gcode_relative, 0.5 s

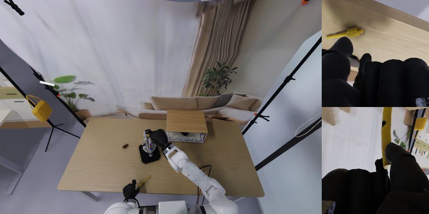R 456 89 443, 40 71 -58, -73 -14 -67, 13, tips 7 -134 203, 13 -148 193, -20 -127 106, -7 -125 94, 13 -116 90. L 248 211 59, 43 -52 -74, 77 63 0, 29, tips -17 135 206, 0 168 201, -19 130 105, -5 128 94, 12 123 87. Camera -52 61 1270, 67 -4 -74, -5 -100 1

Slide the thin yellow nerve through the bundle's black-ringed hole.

T1 G91 G1 X1.3 Y5.6 Z1.1 A-2.8 B-1.6 C-0.3 S4.1
T2 G91 G1 X0.0 Y0.0 Z0.0 A0.0 B0.0 C0.0 S31.9
